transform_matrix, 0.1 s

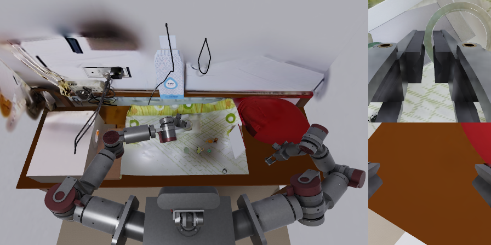R 319 -460 148, 31 2 -95, 62 -76 19, 82. L 545 27 92, 44 -18 -88, -30 -95 5, 8. Camera -120 0 1280, 49 1 -87, -1 -100 -2
right matrix: 0.719 0.623 0.307 0.319 0.651 -0.759 0.016 -0.460 0.244 0.188 -0.951 0.148; gripper: 0.082
left matrix: 0.846 -0.297 0.442 0.545 -0.238 -0.953 -0.185 0.027 0.477 0.051 -0.878 0.092; gripper: 0.008

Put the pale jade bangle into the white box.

right matrix: 0.720 0.623 0.307 0.320 0.650 -0.760 0.017 -0.462 0.243 0.188 -0.952 0.148
left matrix: 0.852 -0.260 0.454 0.573 -0.200 -0.964 -0.176 0.032 0.484 0.059 -0.873 0.093; gripper: 0.000
